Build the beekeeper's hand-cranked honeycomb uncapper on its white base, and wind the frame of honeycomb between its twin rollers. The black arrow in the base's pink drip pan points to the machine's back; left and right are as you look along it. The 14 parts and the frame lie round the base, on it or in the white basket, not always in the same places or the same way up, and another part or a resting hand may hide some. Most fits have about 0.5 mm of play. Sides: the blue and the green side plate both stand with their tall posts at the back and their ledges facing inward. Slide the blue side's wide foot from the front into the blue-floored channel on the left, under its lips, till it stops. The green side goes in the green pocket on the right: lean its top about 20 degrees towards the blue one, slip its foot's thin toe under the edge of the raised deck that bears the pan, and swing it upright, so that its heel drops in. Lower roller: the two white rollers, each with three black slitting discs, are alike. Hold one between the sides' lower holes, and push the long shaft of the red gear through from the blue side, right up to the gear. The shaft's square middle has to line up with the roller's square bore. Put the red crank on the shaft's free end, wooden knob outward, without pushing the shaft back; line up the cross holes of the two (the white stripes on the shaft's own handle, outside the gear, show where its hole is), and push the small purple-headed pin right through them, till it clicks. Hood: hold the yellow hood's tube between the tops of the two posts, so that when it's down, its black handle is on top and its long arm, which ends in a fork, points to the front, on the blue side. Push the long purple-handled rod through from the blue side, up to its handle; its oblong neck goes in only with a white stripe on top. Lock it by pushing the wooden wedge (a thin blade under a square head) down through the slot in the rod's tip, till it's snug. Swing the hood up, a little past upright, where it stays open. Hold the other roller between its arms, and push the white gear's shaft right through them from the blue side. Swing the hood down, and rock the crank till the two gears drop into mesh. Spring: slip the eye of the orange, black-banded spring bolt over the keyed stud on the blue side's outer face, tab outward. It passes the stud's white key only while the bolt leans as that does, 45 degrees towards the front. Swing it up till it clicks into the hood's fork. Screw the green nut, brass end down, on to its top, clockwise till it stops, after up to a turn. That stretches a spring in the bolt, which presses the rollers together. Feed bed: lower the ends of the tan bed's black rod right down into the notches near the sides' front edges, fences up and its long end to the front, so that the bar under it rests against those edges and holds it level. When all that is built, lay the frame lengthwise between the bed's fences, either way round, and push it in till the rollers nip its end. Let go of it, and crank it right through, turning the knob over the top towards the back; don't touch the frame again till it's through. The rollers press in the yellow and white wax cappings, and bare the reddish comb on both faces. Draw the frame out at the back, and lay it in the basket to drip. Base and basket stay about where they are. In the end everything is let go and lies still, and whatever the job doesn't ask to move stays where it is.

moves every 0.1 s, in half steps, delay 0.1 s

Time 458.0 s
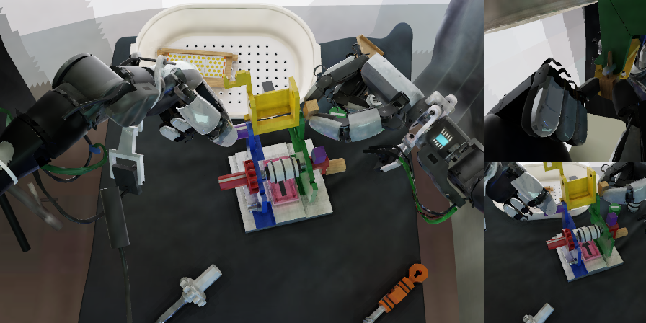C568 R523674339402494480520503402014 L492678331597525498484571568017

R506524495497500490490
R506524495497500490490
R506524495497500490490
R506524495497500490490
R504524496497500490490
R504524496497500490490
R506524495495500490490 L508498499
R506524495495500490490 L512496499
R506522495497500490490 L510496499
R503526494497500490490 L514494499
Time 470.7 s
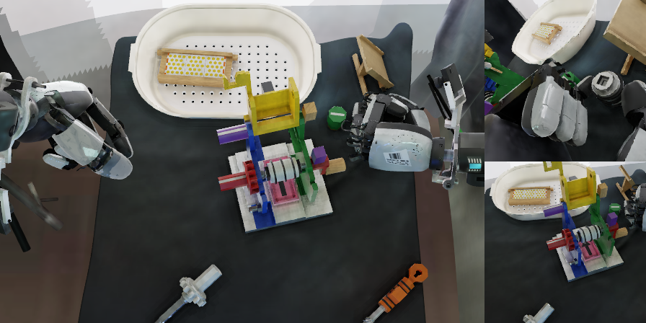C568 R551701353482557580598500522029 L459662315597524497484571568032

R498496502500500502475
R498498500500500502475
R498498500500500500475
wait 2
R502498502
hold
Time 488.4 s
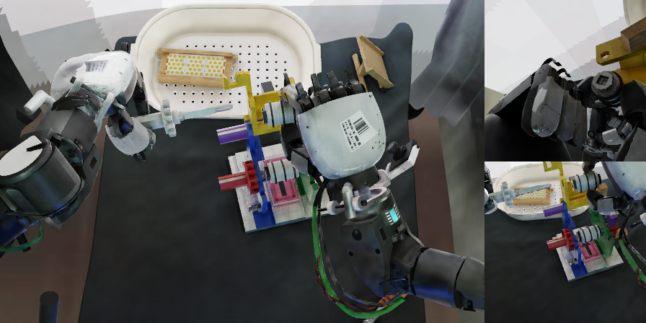C568 R513662332440556557512577437029 L464666329574566514478505597018

R492502503
R493506507
R497504506
R497504506
R495504507
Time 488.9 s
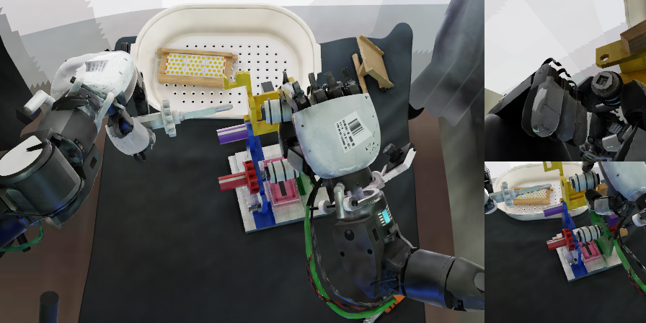C568 R513663333442556559510577437029 L464666329574566514478505597018

R490502505
R490502503
R494502503500494500490
R498504502498490502490
R503506506498488504490
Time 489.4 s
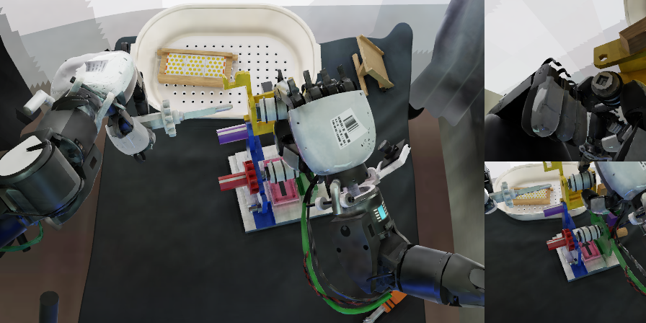C568 R511663334439555556511577437029 L464666329574566514478505597018

R505506506498486504490
R503506506498486502490
R503506506500488502490
R499506508500492502490
R495506511
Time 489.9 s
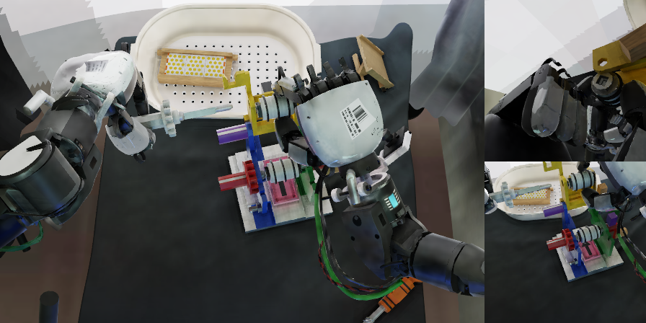C568 R511663335431553549514577438029 L464666329574566514478505597018

R495506507
R495506507
R495506511
R495506513
R495506513
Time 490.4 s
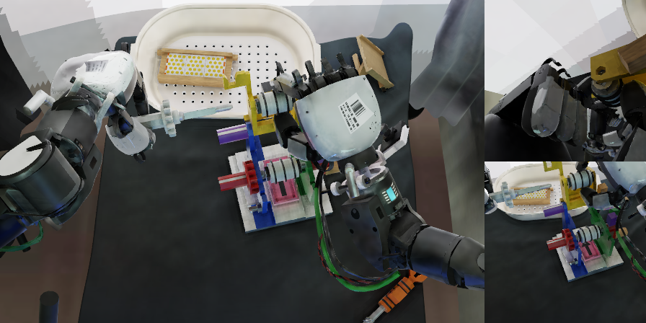C568 R511665338431553549515577437029 L464666329574566514478505597018

R497504508
R498502502
hold
hold
L506500499
L512502497
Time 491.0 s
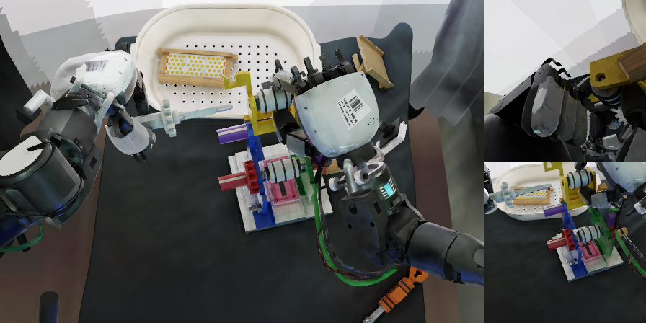C568 R511666339431553549515577437029 L465666329574566514478505597018

L516504496502500500490
L512504497
L513504495
L516502496500500498490
L516502496
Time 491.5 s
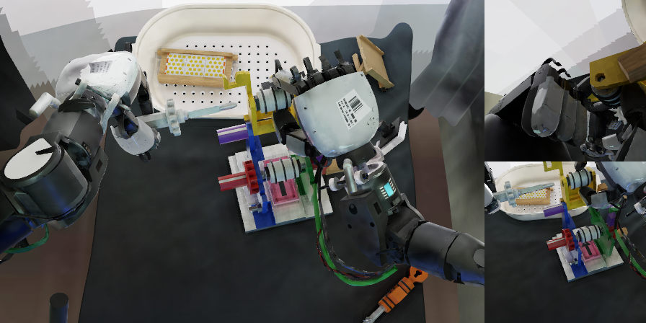C568 R510666339431553549515577437029 L466666330575565516476504597018

L510504497
L506502497
hold
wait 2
R500500500500500500508
R500500500
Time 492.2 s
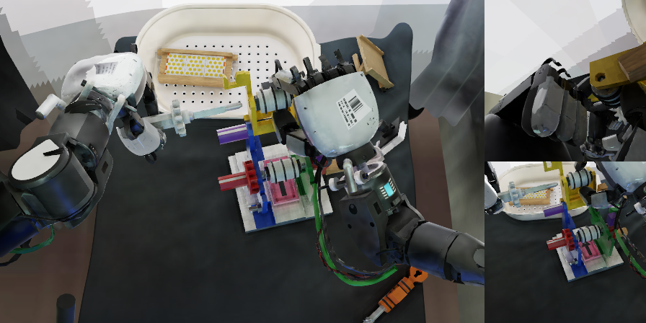C568 R510666339431553549515577437029 L468666329575564516476504597018

hold
hold
hold
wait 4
L504498504498498500490
L507498505494498501490
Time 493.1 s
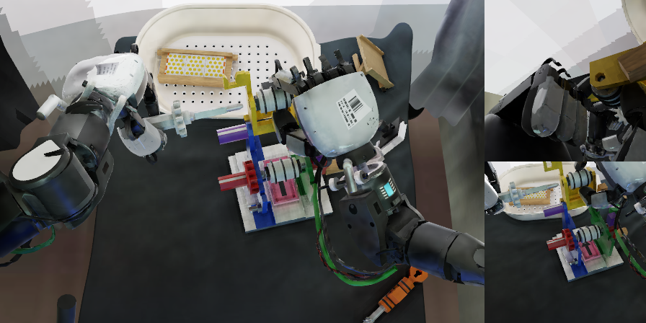C568 R510666339431553549515577437029 L468667329574565515476504597018

L509496505
L505494506
L500496504
hold
hold
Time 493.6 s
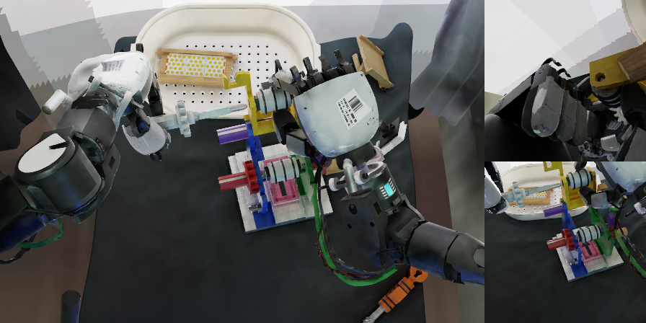C568 R510666339431553549515577437029 L469666329575565514476506597018

L504498504
L511500505
L515500504
L512500503
L510498503
L511498505502500500490
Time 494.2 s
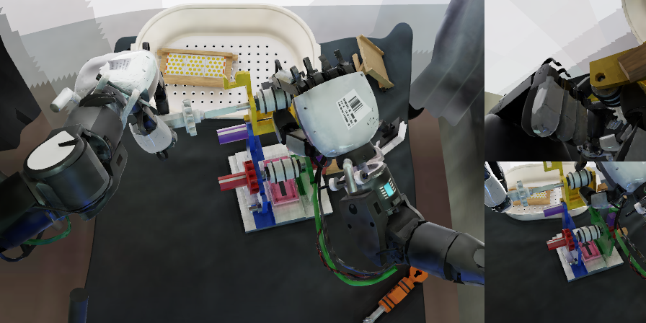C568 R510666339431553549515577437029 L472667330575565514476507597018

L513498505
L512500503
L512500503
L513500505
L515500506
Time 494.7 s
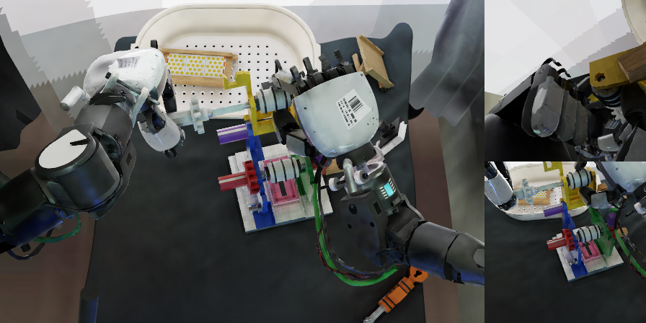C568 R510666339431553549515577437029 L475666330575565514477506597018

L511498505
L508498503
L508500503
L511500505
L513500505
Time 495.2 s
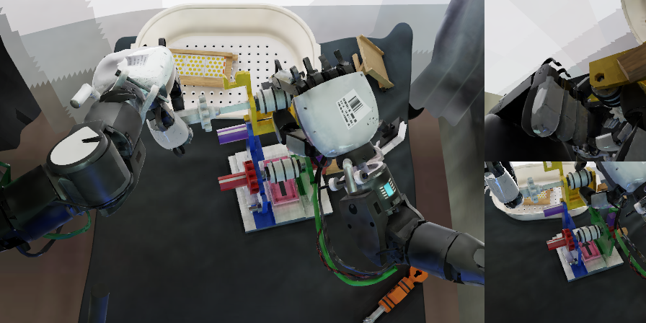C568 R510666339431553549515577437029 L477666331575565514477506597018

L513500505
L510500503
L513500505
L515500504
L515498504
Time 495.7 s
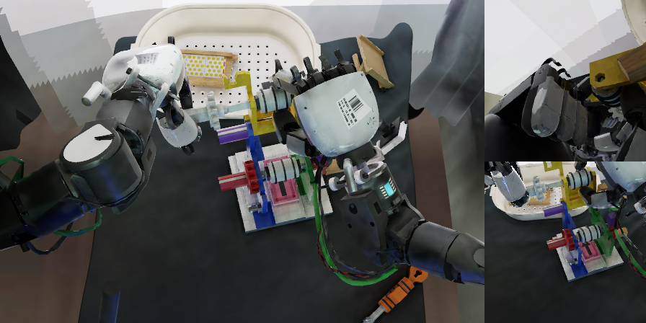C568 R511666339431553549515577437029 L480666332574565514476506597018

L511498505
L515498504
L519498504
L500500500500500500490
hold
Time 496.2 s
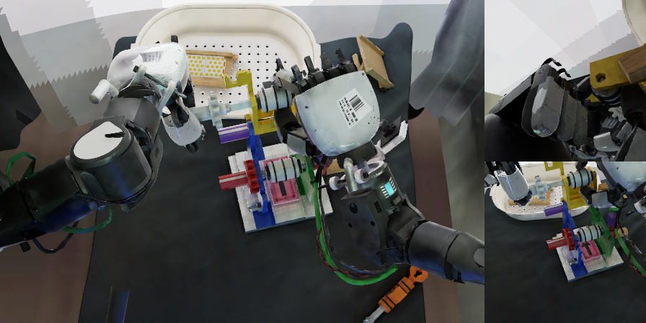C568 R511666339431553549515577437029 L480667332573567515475506597018

hold
hold
hold
hold
hold
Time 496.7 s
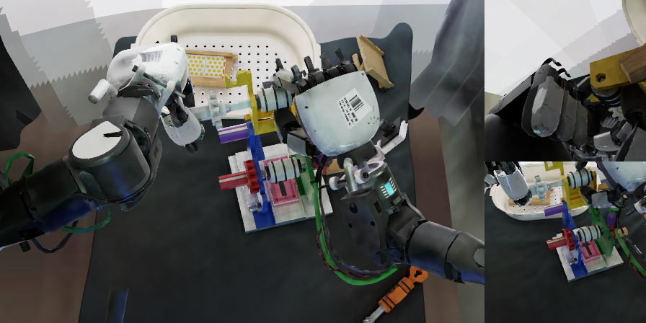C568 R511666339431553549515577438029 L480667332573566515475506597018

hold
L504498504
L507496505502502496490
L508496503
L506496501
L506496501
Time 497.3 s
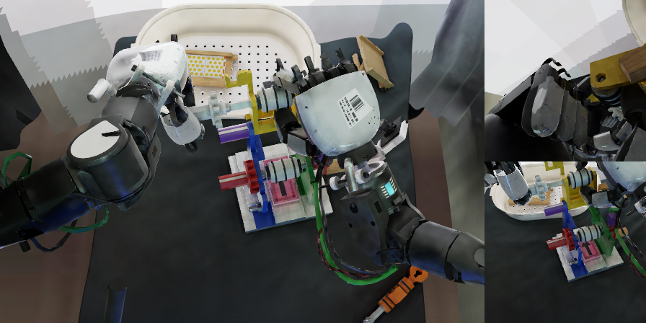C568 R511666339431553549515577438029 L480667333574566514476506597018

L506496501
L506498501
L506498501
L506498501
L506498501
R498502502 L506498499
R496502504 L506498497
R498502504 L506498497
L504498498
hold
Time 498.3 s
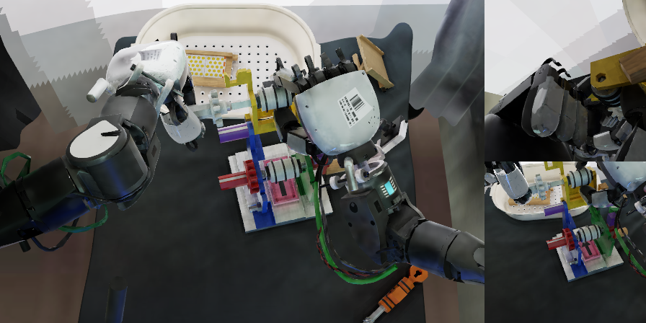C568 R511665339431553549514577438029 L480666333575565515475506597018

hold
L502500496
L504500496
L502500496
L502500496
L502500496
L502500496
L502500496
L504500498
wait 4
L508502499
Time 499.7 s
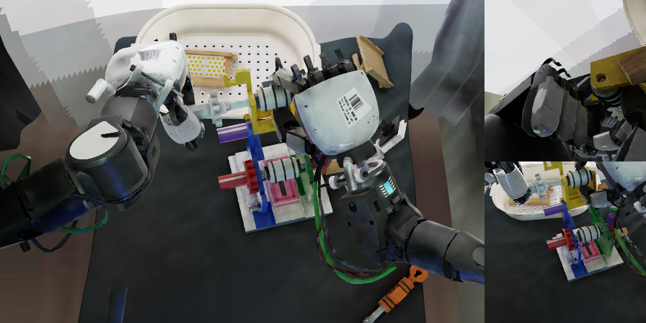C568 R511665339431553549514577438029 L480666333574565515475505597018

L514502501
L518502500
L518502500
L518502502
L520502502
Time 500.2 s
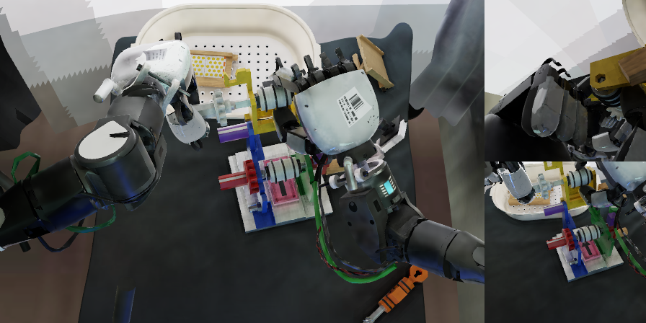C568 R511666340431553549514577438029 L482666333574565516475505597018

L522502502
L523502504
L500500500500500500490
L500500500
hold
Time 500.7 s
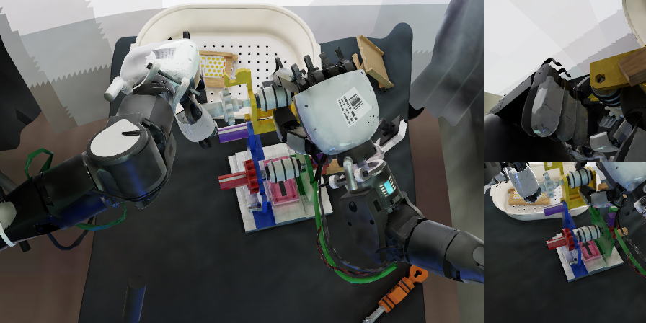C568 R511666339431553549515577438029 L484666333574565516475505597018

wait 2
L506502501
L512502501498502498490
L514502502
L514502502500504500490
L512502501
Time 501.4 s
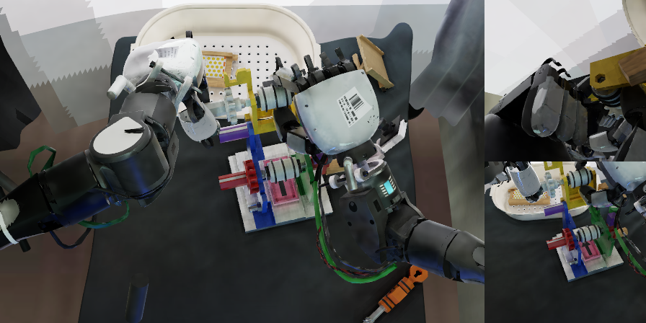C568 R511666340431553549514577438029 L485666334574566515475506597018

L508502501
L508502499
L508502499
L508502499
L506500499
L506500499
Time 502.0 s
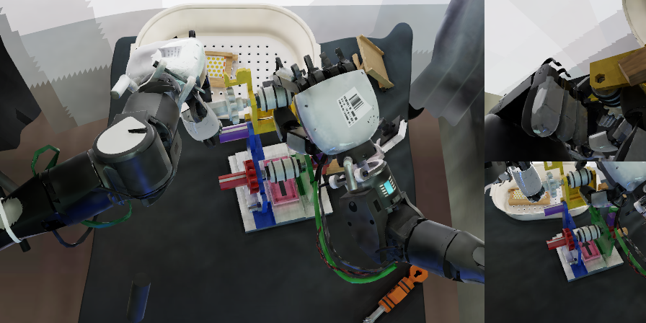C568 R511666340431553549515577438029 L486666334574566515476505597018

L506500499
L504500500
R500500496
R499498494 L504498498
R499500494
R500500496
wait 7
L500496500
hold
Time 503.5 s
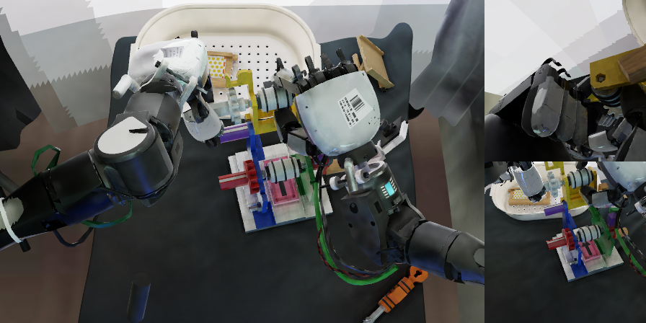C568 R511666339431553549514577438029 L487666334574566514476506597018

hold
hold
hold
hold
L500500502
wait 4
L498500502
L498502502
L498502502
hold
hold
hold
L494502501
L488506497
L488506497
L490504497
L490504497
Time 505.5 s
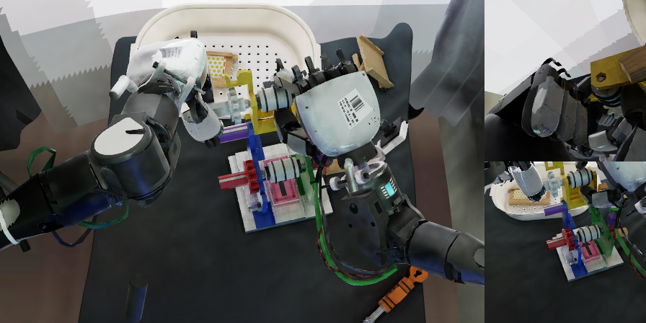C568 R511665339431553550514577438029 L487666334575564514477505597018

L490504499
L490504499
L490504499
L492504499
L492504499
L494504499
L494504499
L496504500
L496502500
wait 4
R502500502500500500524
R502500502500500500524
R500500500500500500516
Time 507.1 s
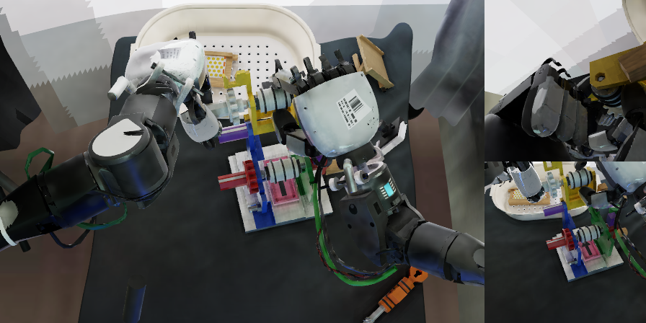C568 R510666339431553549515577438033 L486666333575565514477505597018

R500498500500500500511
R502500500500500500508 L496500502
R502500502500502500506 L496500502
R502502502500502500505 L496500502
R502502500500500500505
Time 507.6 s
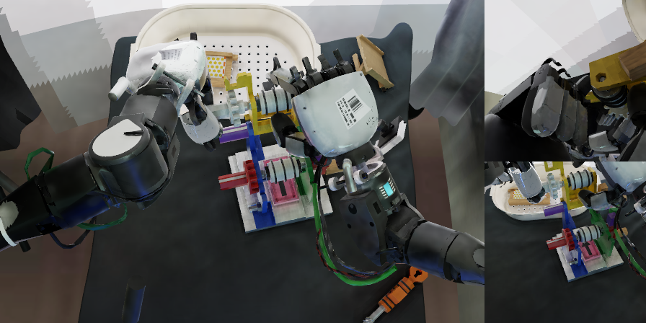C568 R510665339431553549515577438043 L486666333575565513477506597018

R502502500500500500505
hold
hold
hold
hold
L498500502500496500490
L500500502500492500490
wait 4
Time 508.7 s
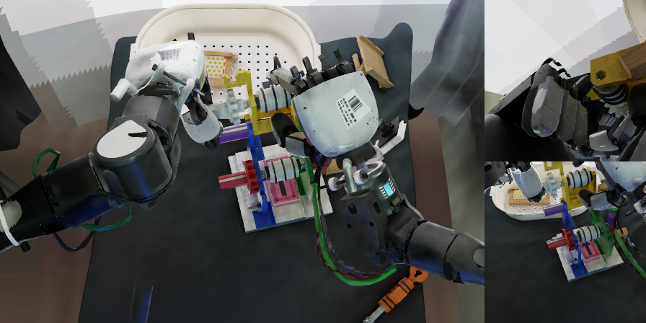C568 R510665339431553549515577438043 L486666333575565516474506596017

L504500502
L508500501
L512500501
L514500502
L514500502
L516500502
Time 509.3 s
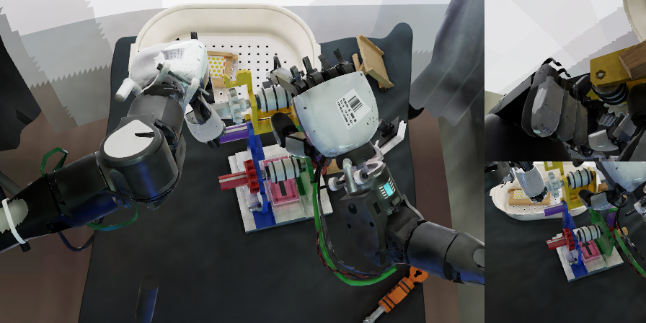C568 R510665339431553549515577438043 L488667334574565516474505596017

L514500501
L516498502
L500500500500500500490
hold
hold
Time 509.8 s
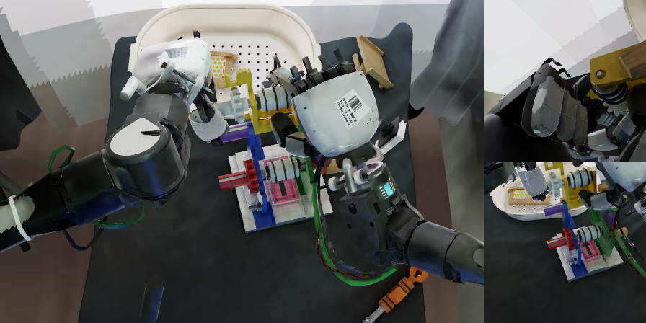C568 R510665339431553549515577438043 L487667334573566517473505596017

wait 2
L508498499
L512498497
L516498496
L519498494
L519498494
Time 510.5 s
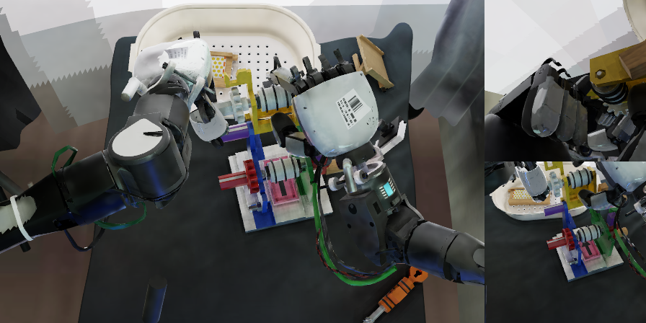C568 R510665339431553549515577438043 L488667334572567518472505596017

L518498496
L518498496
L517500494
L517500494
L516498496
L518498496
L518500496
L514496497
L512494499
L512494499
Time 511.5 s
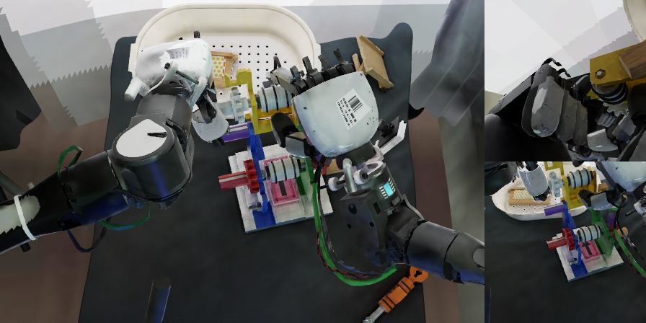C568 R510665339431553549515577438043 L488667334572567518471505596017

L512494499
L512494499
L512494499
L512494499
L512496499
L510496499
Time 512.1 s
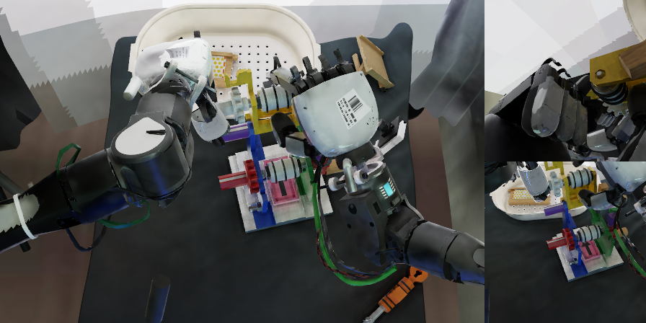C568 R510665339431553549515577438043 L488666334572567518471505596017

L508496499
hold
hold
R522490484496500498500
R545480467492502499500
R564472461492504497500
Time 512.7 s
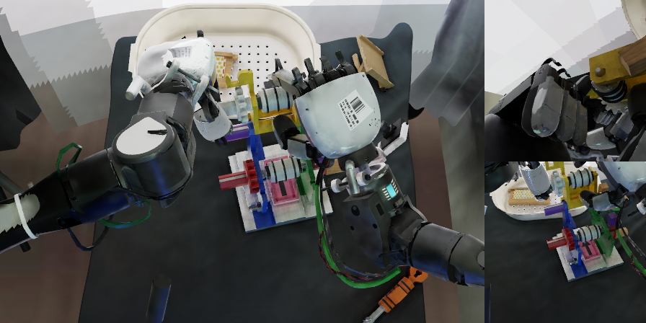C568 R513664336431554548515576436044 L489666334573566517472505596017

R572484460485506494500
R574494458479506492500
R572500458477506492500
R574498460477506492500
R574500460477508490500
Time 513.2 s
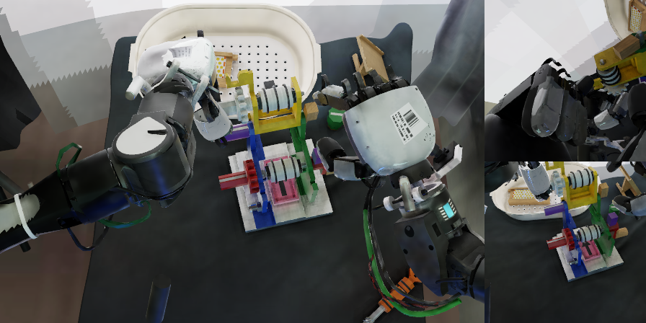C568 R528662326434564540516564424044 L489666334573566517472505596017

R574500460477508490500
R574498458477508490500
R574498458477508490500
R568496463479506492500
R548496477487504493500
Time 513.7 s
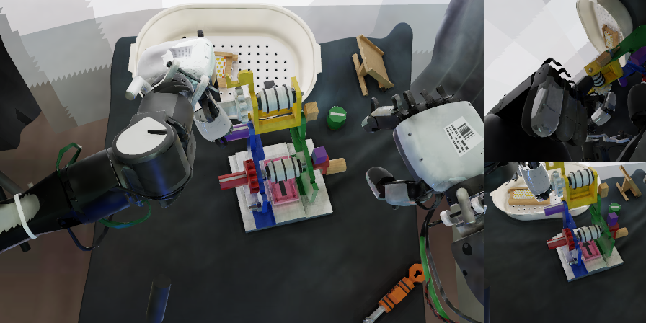C568 R543663316440575529515546412044 L489666334573566517472505596017

R540496482491504493500
R534498480489504495500
R532500480489504495500
R529498485492504497500
R523498486494502497500
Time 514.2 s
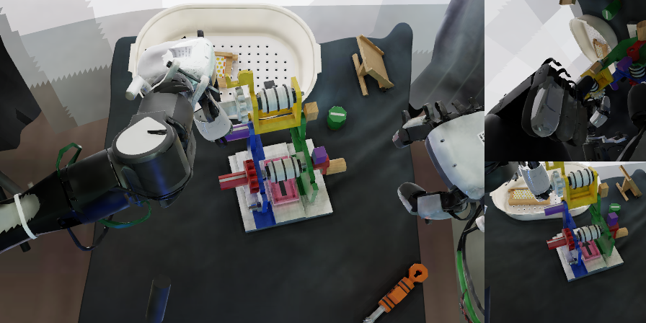C568 R551663312444579524514538408044 L489666334573566517472505596017

R519498488
R515500490496500498500
R515500490494502497500
R517500490494502497500
R513498493
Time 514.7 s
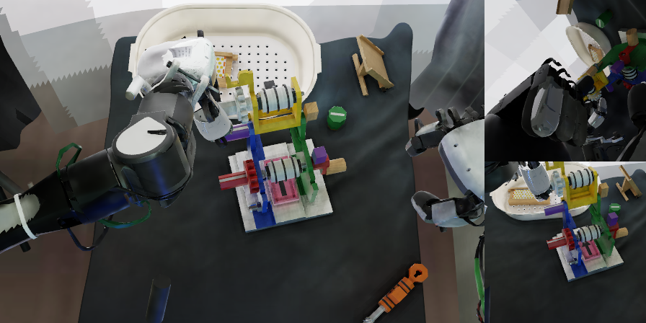C568 R554663310445581521514534407044 L489666334573566517472505596017

R510500497
R506500497
hold
hold
hold
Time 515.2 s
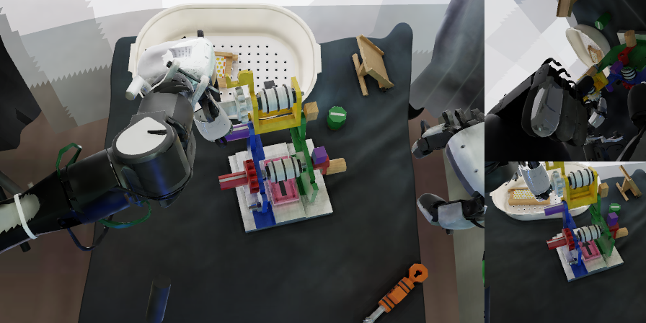C568 R555662309445581521514533407044 L489666334573566517472505596017

hold
L503500490514500502490
L504500477531498507490
L507504467537500508490
L510506465537504510490
L510510463535504510490
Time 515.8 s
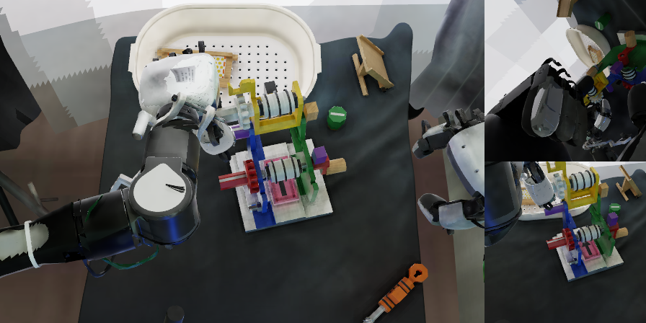C568 R556662309446581521514533407044 L490666330570563534471482594017

L512514461533504511490
L511524457519502508490
L513534450506502503490
L511542455
L512546463
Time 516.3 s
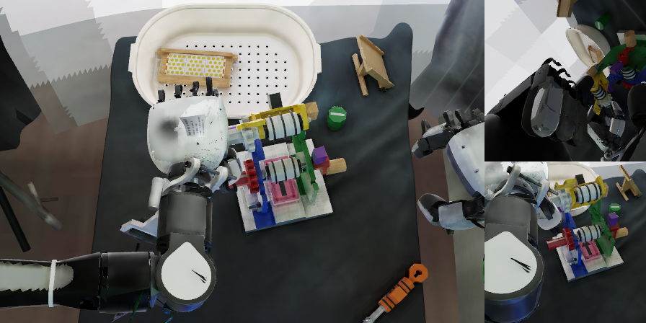C568 R556662309446581521514533407044 L491669322568559544472465589017

L509536473
L506534483
L501528494
L500516500
L500514502
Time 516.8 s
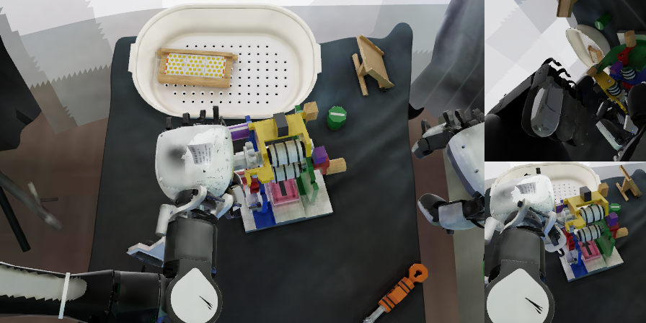C568 R556662309446581521514533407044 L492677318568561541473468591017

L500512502
L500510502
L498506504494498501490
L496504504484498500490
L499500506504500502490
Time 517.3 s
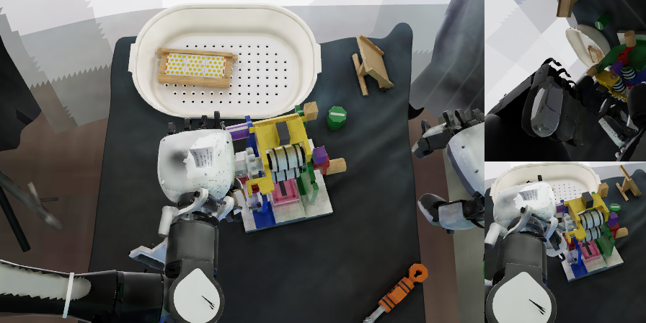C568 R556662309446581521514533407044 L492679317568562539473472592017

L499502506531500507490
L498504504521500506490
L502506498496500500490
L498506500492502499490
L496506500
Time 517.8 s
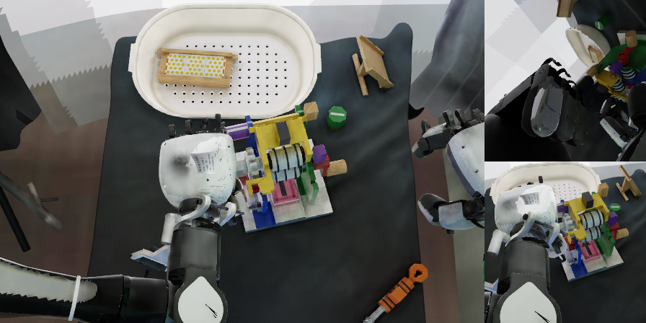C568 R556662309446581521514533407044 L492679317567561542473467590017

L496506500
L498506500
L498506500
L498506500
L496506500
L498506500
L498506500
L498506500
L498506500498500502525
L498506500498500504525
L498506500500500502518
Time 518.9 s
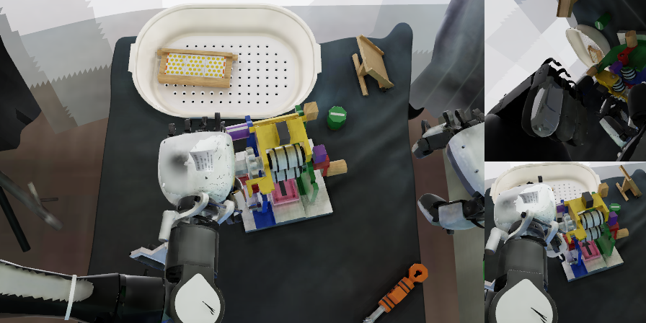C568 R556662309446581521514533407044 L494680317569560540475468591025

L487504505502496504512
L487502505500496504508
L488502503500496504506
L490502503500496502506
L492502503500498502505
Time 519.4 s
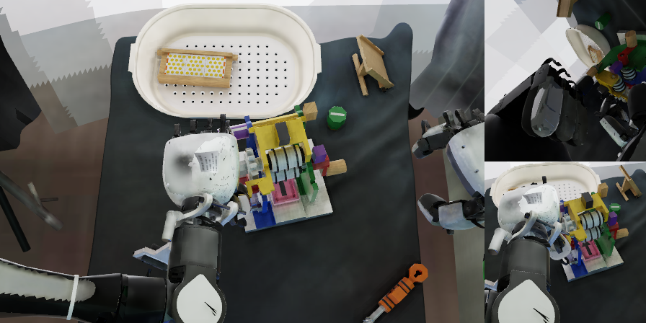C568 R556662309446581521514533407044 L494680317569560541475467591031

L494500501500498502505
L494500501500498502505
L496500500500498500505
L498500500500500500505
hold
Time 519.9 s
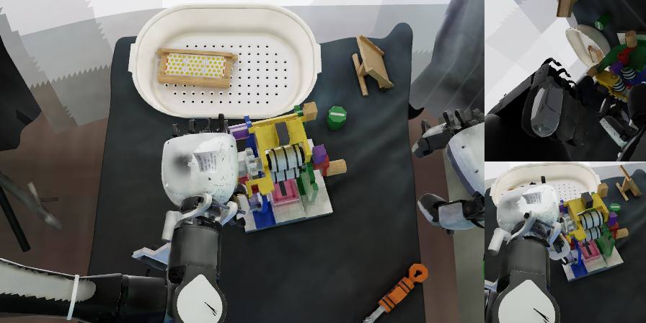C568 R556662309446581521514533407044 L493680317568561541474467591032

hold
R524510501500506500500 L477486488500504504500
R549520503500512500500 L453472475501508506500
R565528503500516496500 L436462469501508508500
R547516505500510496500 L450472481501504506500
R549520503500510498500 L460480482499510510496
R561526502502514500500 L459484476498520516500
